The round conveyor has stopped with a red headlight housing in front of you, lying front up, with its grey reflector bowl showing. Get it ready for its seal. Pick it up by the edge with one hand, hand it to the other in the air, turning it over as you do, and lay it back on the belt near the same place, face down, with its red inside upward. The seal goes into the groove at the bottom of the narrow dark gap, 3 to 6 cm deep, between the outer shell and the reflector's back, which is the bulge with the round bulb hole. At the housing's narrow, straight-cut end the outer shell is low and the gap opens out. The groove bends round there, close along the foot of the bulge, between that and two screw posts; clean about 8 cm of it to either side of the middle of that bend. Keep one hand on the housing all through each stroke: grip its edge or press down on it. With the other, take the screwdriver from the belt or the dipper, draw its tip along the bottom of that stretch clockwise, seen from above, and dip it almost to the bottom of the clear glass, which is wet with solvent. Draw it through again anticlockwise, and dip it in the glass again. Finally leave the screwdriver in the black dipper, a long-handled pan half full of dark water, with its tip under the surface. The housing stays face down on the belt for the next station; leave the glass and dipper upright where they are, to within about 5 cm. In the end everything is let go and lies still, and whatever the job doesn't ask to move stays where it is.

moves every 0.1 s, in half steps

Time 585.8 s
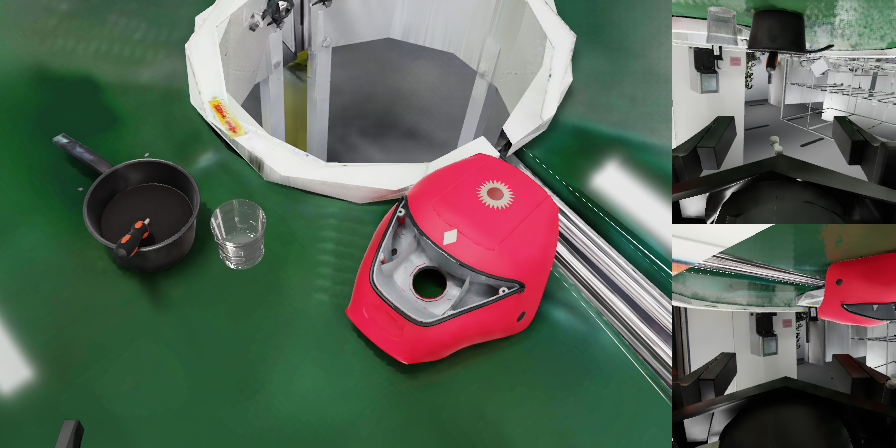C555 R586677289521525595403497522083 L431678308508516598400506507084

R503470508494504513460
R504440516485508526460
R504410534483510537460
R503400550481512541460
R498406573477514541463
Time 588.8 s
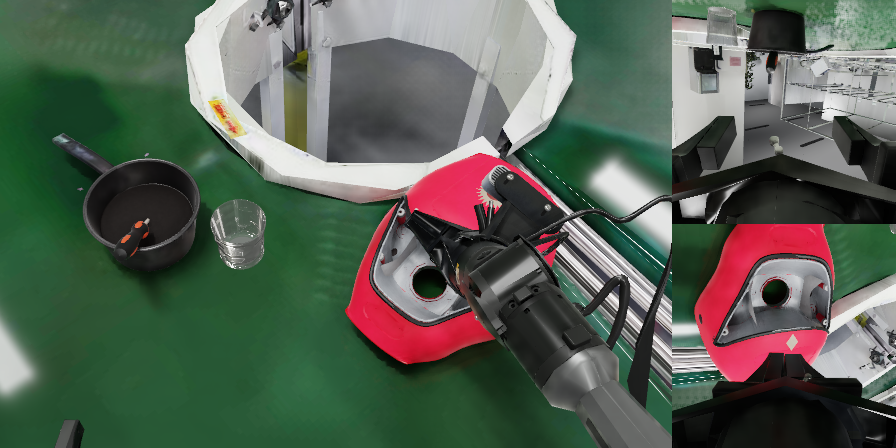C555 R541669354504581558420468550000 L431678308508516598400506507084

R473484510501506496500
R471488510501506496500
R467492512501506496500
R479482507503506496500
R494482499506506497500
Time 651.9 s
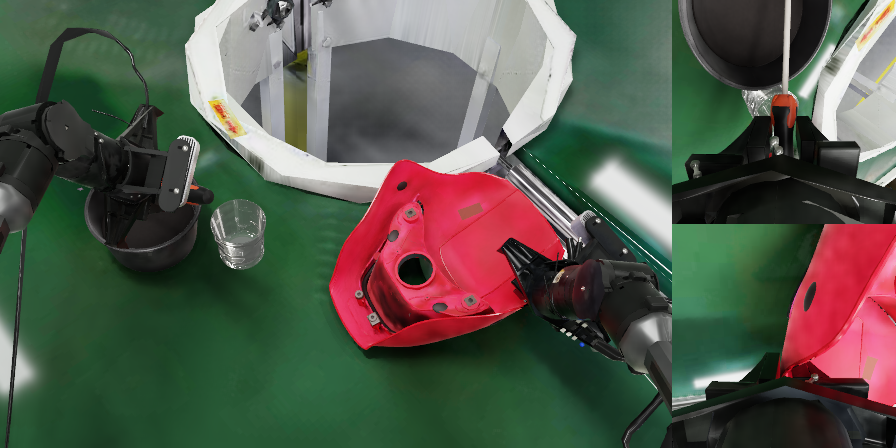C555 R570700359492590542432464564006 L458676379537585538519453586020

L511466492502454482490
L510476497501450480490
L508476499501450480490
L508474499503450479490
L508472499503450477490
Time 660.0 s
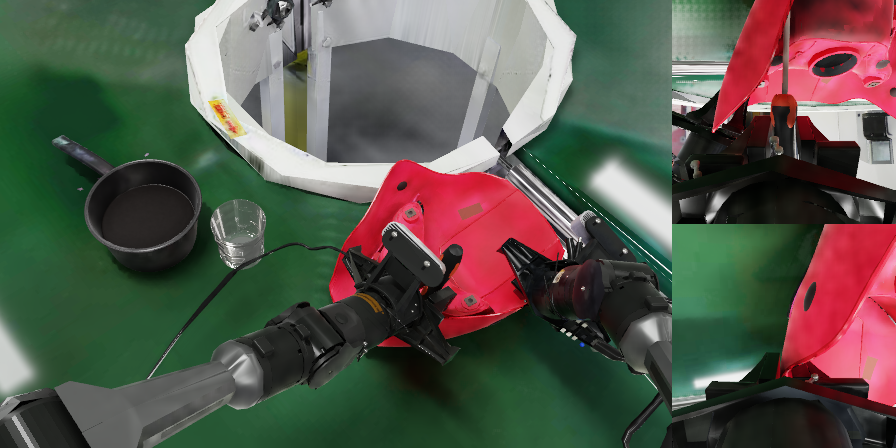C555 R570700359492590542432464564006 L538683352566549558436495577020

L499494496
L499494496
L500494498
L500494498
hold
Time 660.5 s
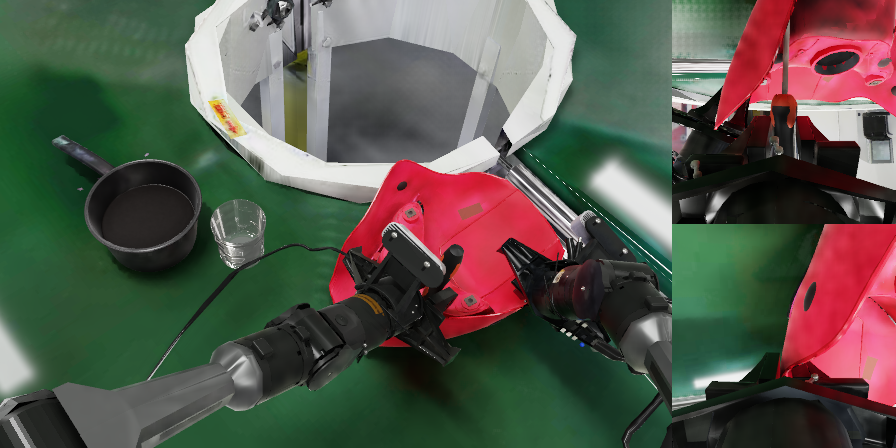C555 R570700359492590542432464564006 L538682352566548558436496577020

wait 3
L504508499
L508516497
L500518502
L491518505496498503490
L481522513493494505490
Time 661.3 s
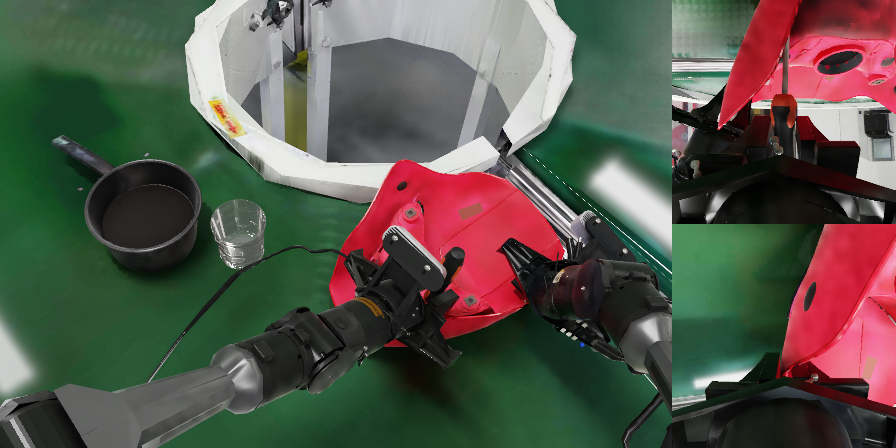C555 R570700359492590542432464564006 L538682351567547558436496577020

L474522518491494507490
L469524522491492509490
L467524529491492509490
L470522532493492509490
L472520536495492509490
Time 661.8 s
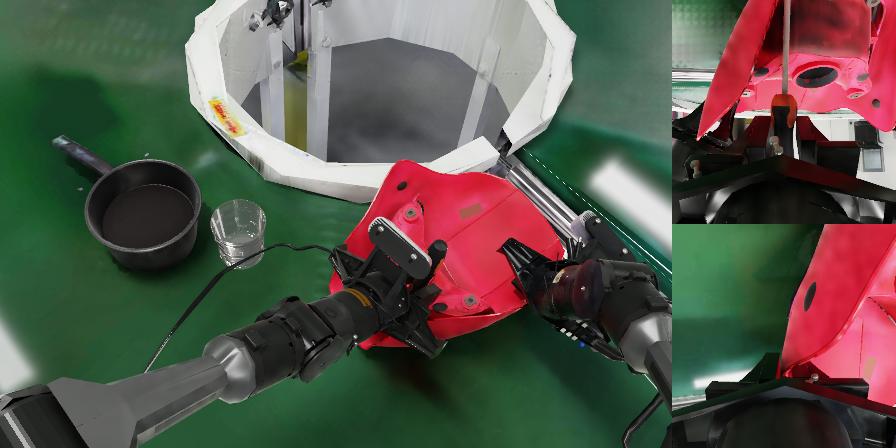C555 R570700359492590542432464564006 L533685355562552559433496574020

L475516540495492509490
L477516541495492509490
L477514541497492506490
L477514539497492506490
L477512539499492504490
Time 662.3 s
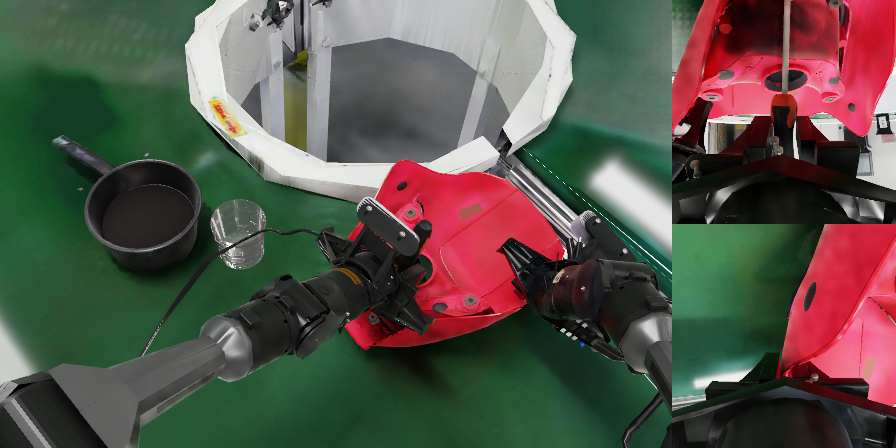C555 R570700359492590542432464564006 L529686362558554561430495571020

L477510541499492504490
L477508541498492502490
L477506541498492502490
L477504541500492502490
L479502541500492500490
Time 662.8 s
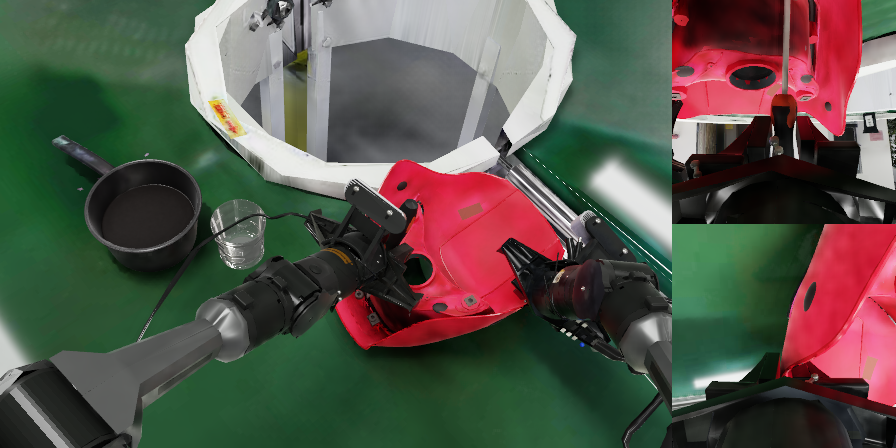C555 R570700359492590542432464564006 L526685369555553564427494568020

L481500541500492498490
L481496541499490496490
L487492542499490496490
L491490541501492494490
L497492541499492492490
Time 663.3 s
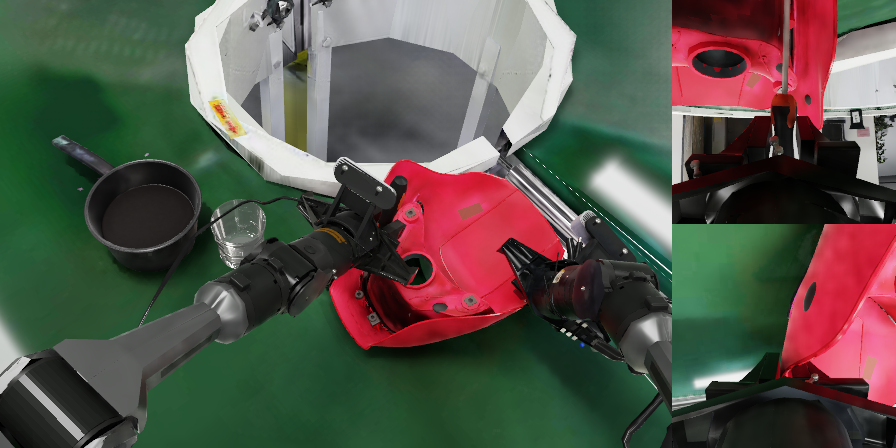C555 R570700359492590542432464564006 L524684377553551568423496564020

L499494538499492492490
L491472521499494494490
L480452503
L483418494502498498490
L491390493505498495490
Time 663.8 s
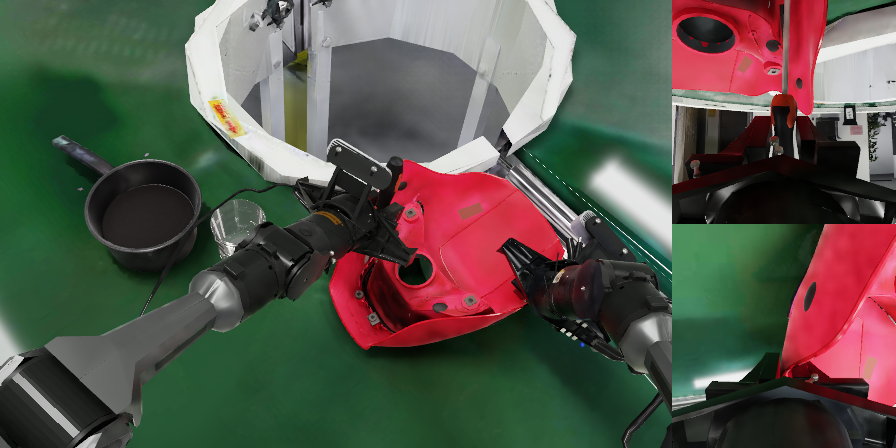C555 R570700359492590542432464564006 L523677379553549569421499562020

L486374498511498490490
L476372501515496488490
L451416513509492493490
L427460526504486497490
L416494533498484502490
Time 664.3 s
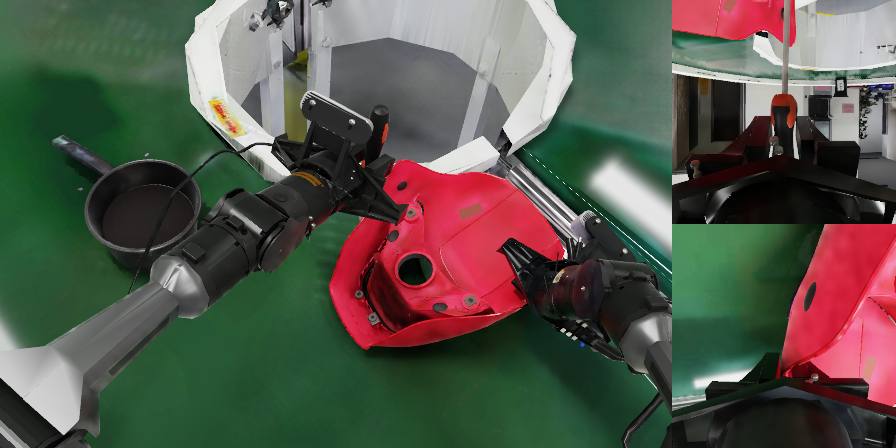C555 R570700359492590542432464564006 L516658381553541575418499558020

L411512532494482503490
L411516530494482503490
L413514528494482503490
L411512526496482503490
L410512522496482503490
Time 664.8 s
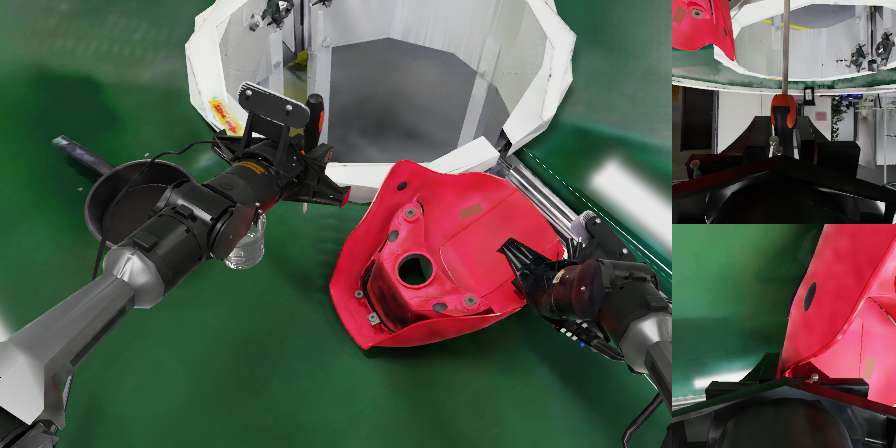C555 R570700359492590542432464564006 L498661386542545579412500547020

L416512519496484503490
L440508516496488503490
L449506513498490500490
L455508510498492500490
L457512508496492503490
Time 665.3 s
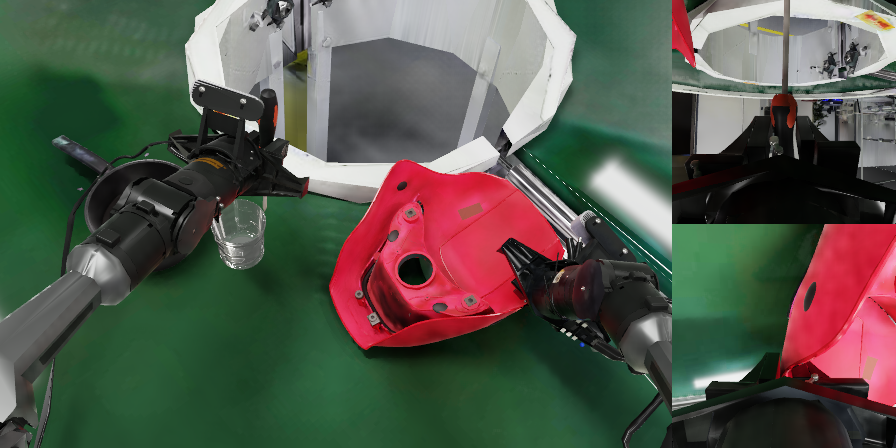C555 R570700359492590542432464564006 L486662388536546581408500540020

L463510507498494502490
L467508506498494500490
L473506506
L477506507498494500490
L479506507
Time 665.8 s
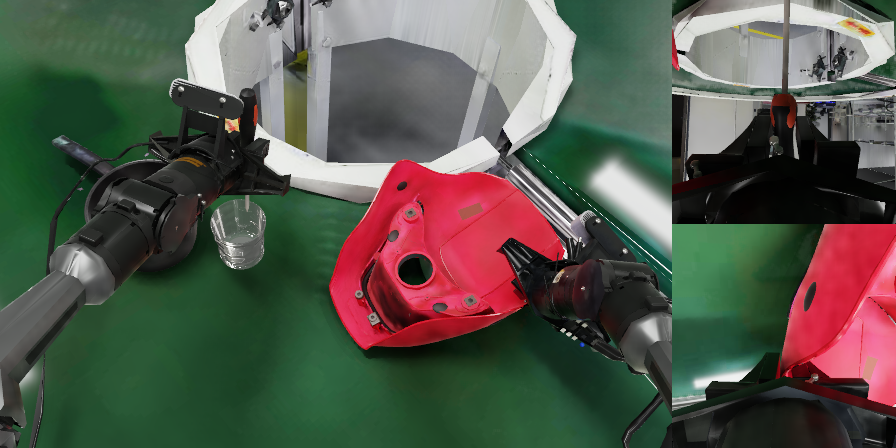C555 R570700359492590542432464564006 L481663388533547582407500537020

L476508505
L478508505498496502490
L483506506
L489504506
L492506503
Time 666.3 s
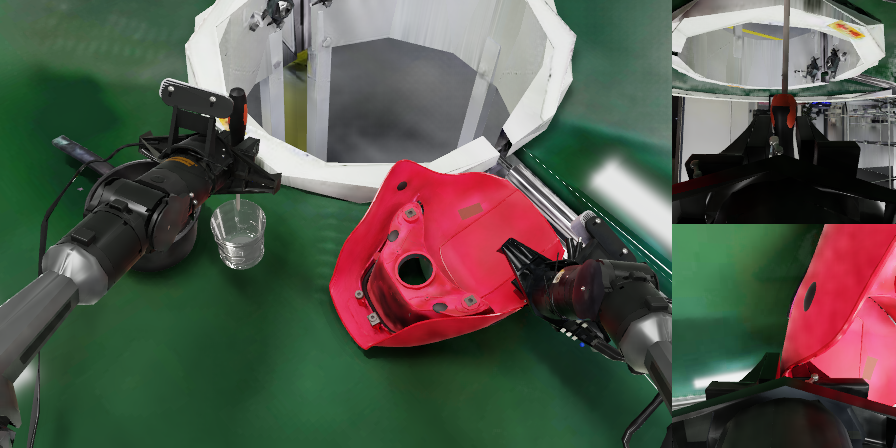C555 R570700359492590542432464564006 L478663389531547582406500535020

L494506503
L494506503
L494506503
L494506503
L496506503
L498504502
L500504502
L500504502
L500504500
hold
L500504502
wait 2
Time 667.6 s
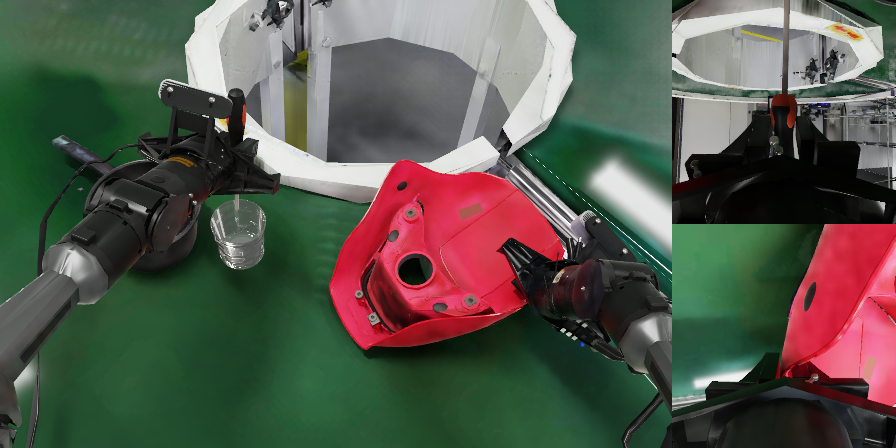C555 R570700359492590542432464564006 L478664389531548582406500535020

hold
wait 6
L500530498
L500560498
L500564498
L502574498
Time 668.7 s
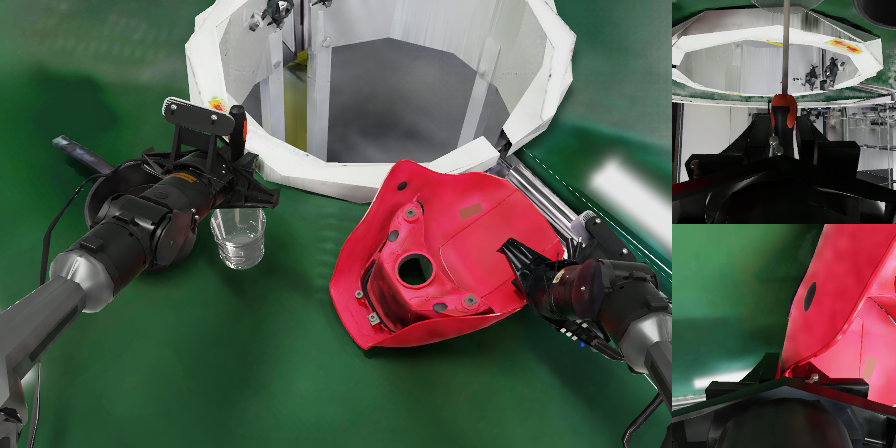C555 R570700359492590542432464564006 L478672389530549582406499535020

L502578498500500498490
L500560500
L500552500
L500542498
L500528498
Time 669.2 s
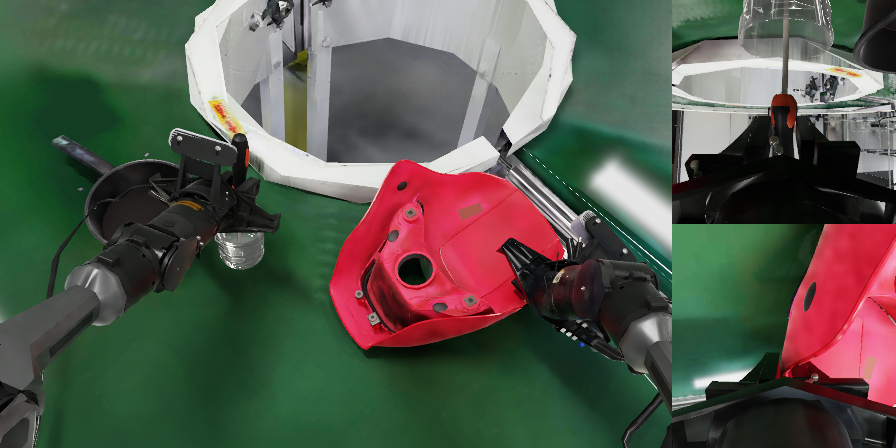C555 R570700359492590542432464564006 L478683389531549582406500535020

L500516498
L500462500
L502414502
L526382499503504496490
L550366495507508495490
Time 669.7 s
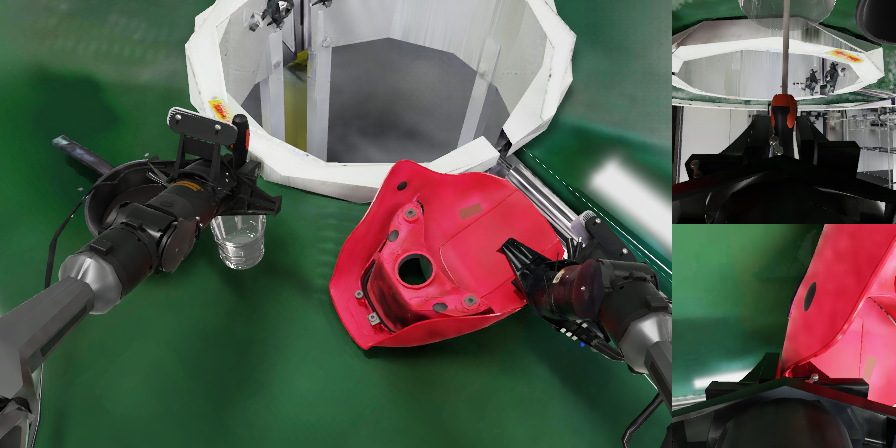C555 R570700359492590542432464564006 L479672390531548582407500536020

L571402487507514495490
L586440479506516497490
L589466474504518497490
L568480481502512498490
L566484481502512498490
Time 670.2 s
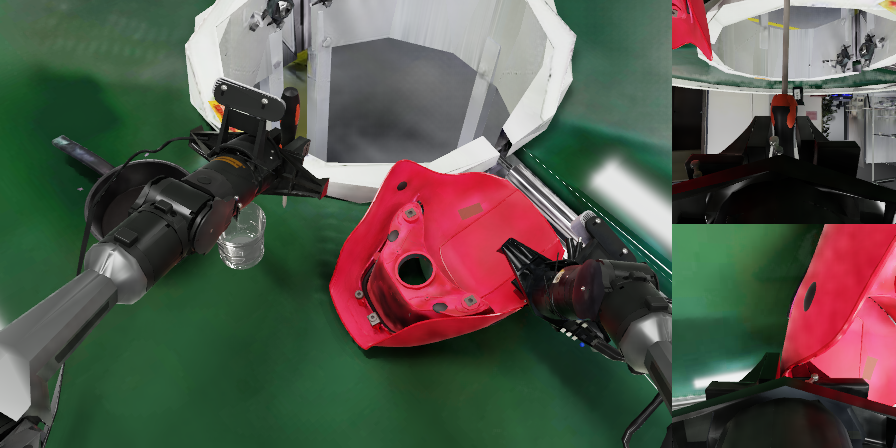C555 R570700359492590542432464564006 L494661387540544580411500545020

L572484478504514497490
L583480473506516497490
L568482477504514497490
L567480473504514497490
L571478470506514497490
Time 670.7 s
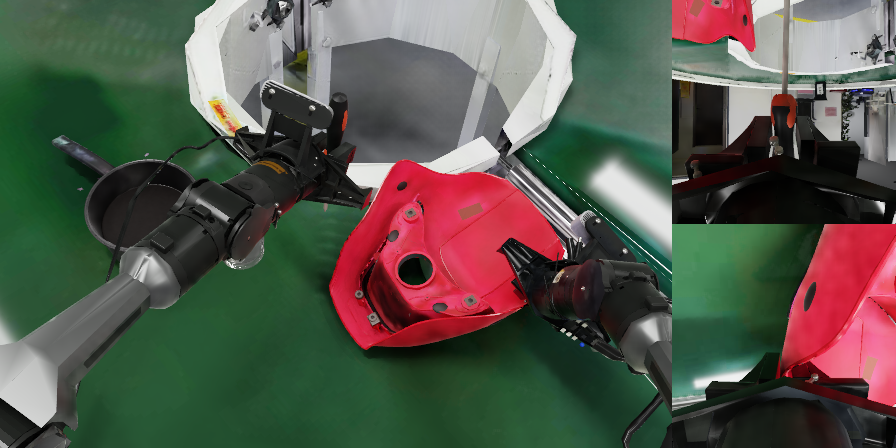C555 R570700359492590542432464564006 L508658384548542577415499553020

L582476465505516495490
L565480469503512496490
L552510479498510500490
L543542486494508503490
L535546491493506505490
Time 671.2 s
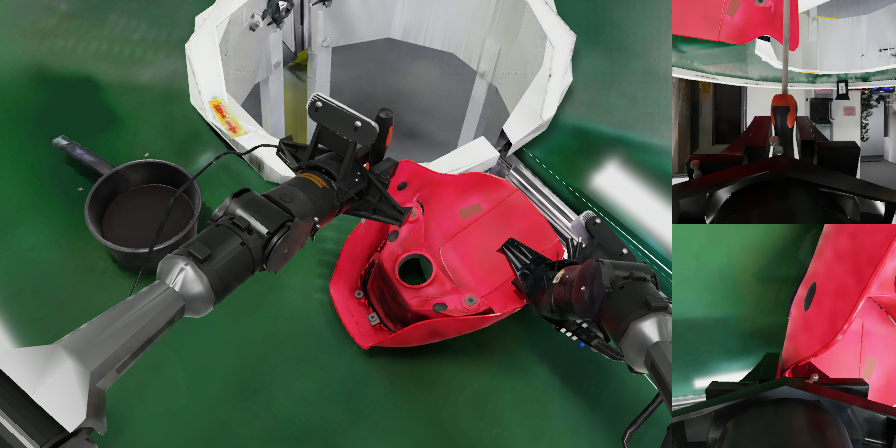C555 R570700359492590542432464564006 L520661380554543573420499560020

L524560495491504507490
L512560498491502505490
L506556501493500505490
L504538497
L502532498
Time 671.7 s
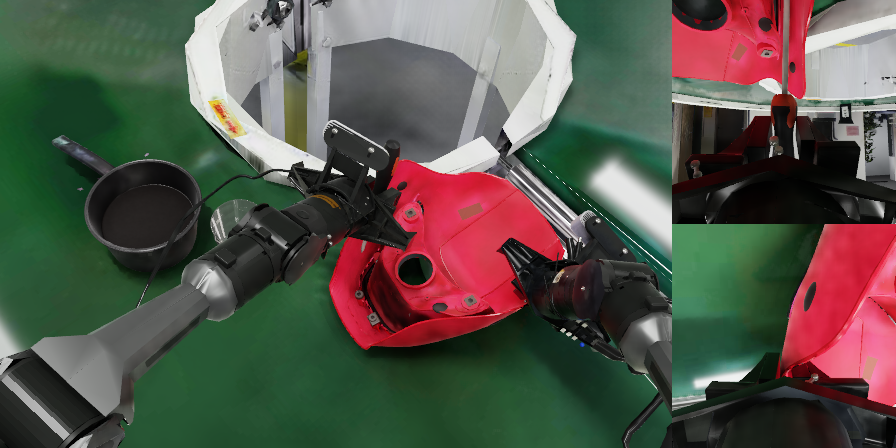C555 R570700359492590542432464564006 L521674380552551569420499560020

L503526496
L503524496
L505522495
L505510495
L508506497
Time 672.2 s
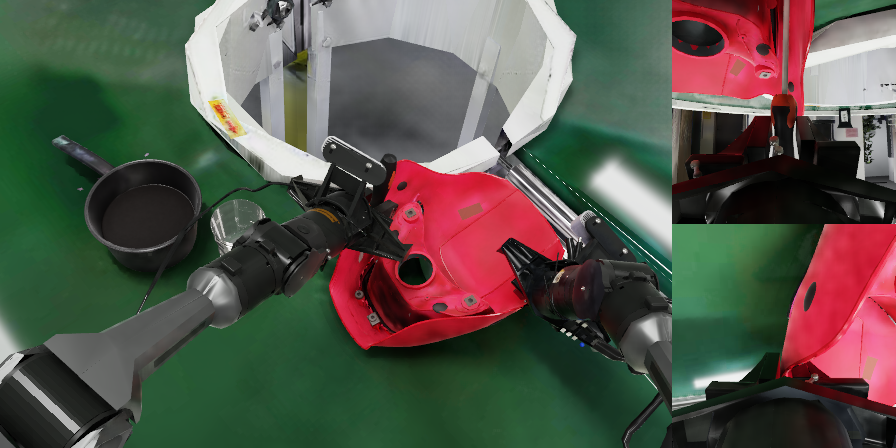C555 R570700359492590542432464564006 L521680380551551569420499560020

L510502497
L512504496
L514506496
L516504496
L514500496
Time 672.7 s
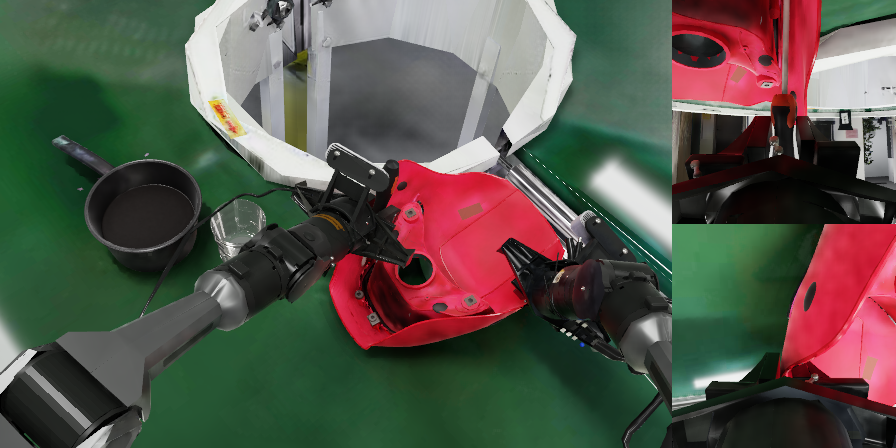C555 R570700359492590542432464564006 L522683381551551569420499560020

L510494497
L506490497
L504488497
L504486497
L504486497
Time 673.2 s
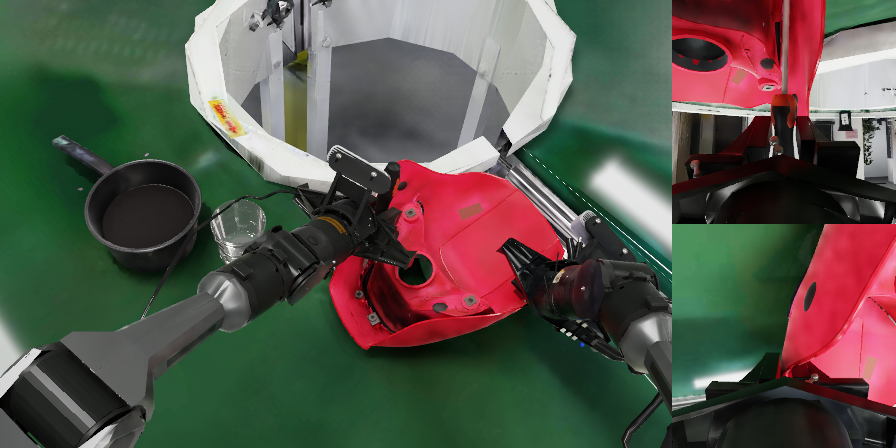C555 R570700359492590542432464564006 L523684381551551569420499560020

L504488497
L504488497
L504490497
L501492496
L501494496
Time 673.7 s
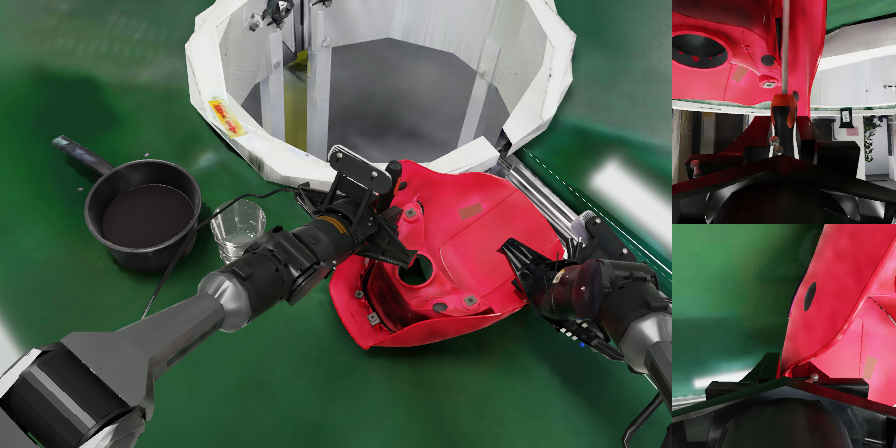C555 R570700359492590542432464564006 L523683381552550570420499560020

L501494496
L500496498
hold
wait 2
L501508504
L503514508
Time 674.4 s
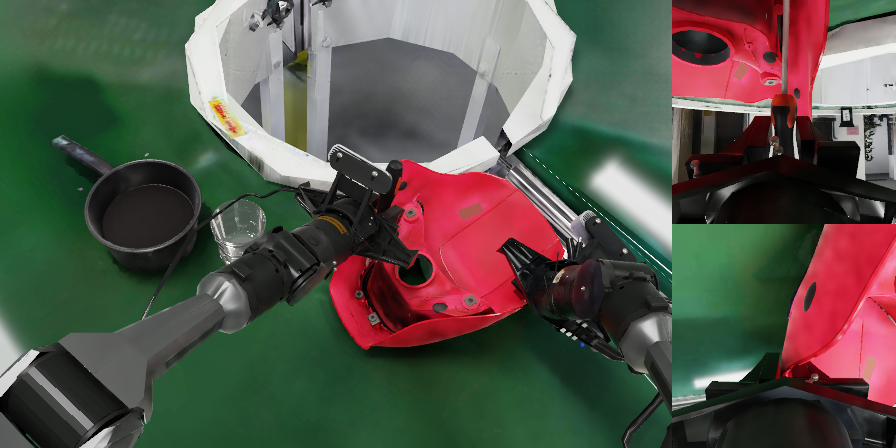C555 R570700359492590542432464564006 L523683380552549570420499560020

L502516500
L499516492501502504490
L498520482499504506490
L496518472499506508490
L502512467499506508490
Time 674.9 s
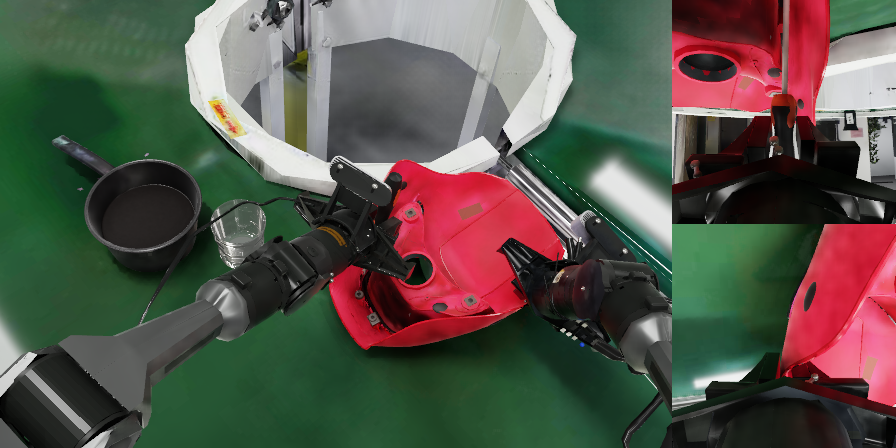C555 R570700359492590542432464564006 L523686377552551568422497562020

L505510465499508508490
L509510464497508506490
L511512464497508506490
L514512466497508506490
L514512466495506507490
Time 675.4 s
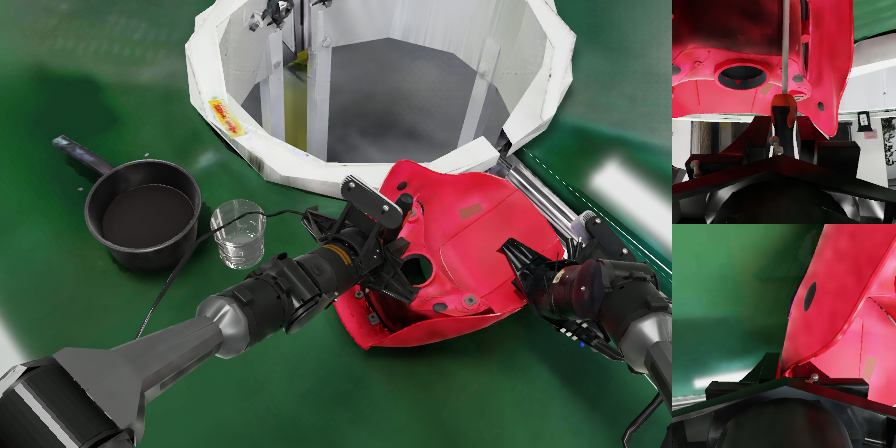C555 R570700359492590542432464564006 L526686370555553565426494567020

L514512466495506505490
L513512464495506505490
L513514464494506503490
L513512464494506503490
L513510464496506501490
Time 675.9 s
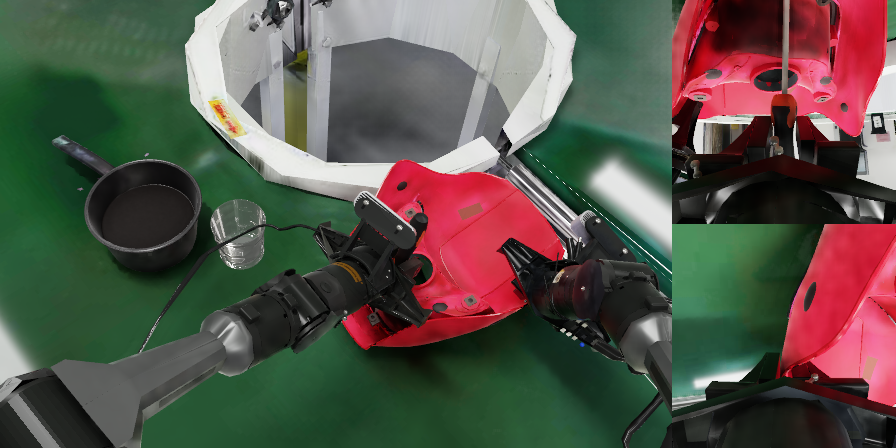C555 R570700359492590542432464564006 L529686363557554562429495570020

L516508466
L516506466498506498490
L518502467
L518500467501506496490
L520498469501506496490
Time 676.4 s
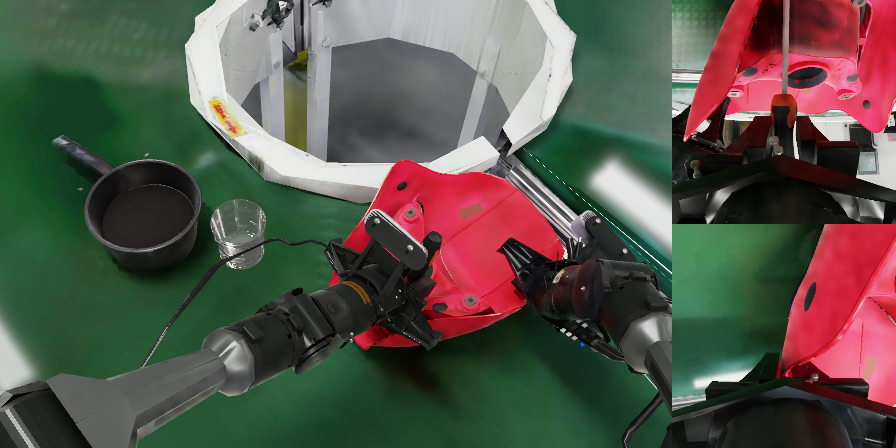C555 R570700359492590542432464564006 L532684356561553559432496574020

L523498473503506496490
L525498478503506496490
L528498482505504495490
L530500486507504495490
L507480491
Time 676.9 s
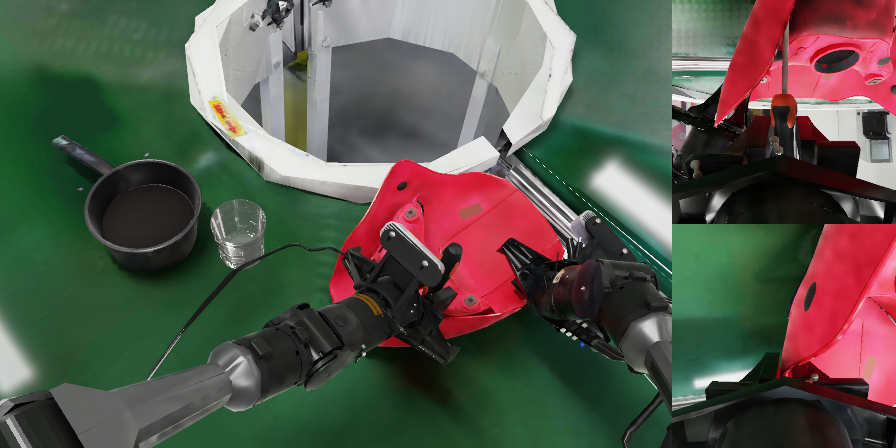C555 R570700359492590542432464564006 L538681351567547558436496577020

L485462496502496500490
L482428502502496498490
L490402503503496496490
L475422527503490496490
L456450550501484496490
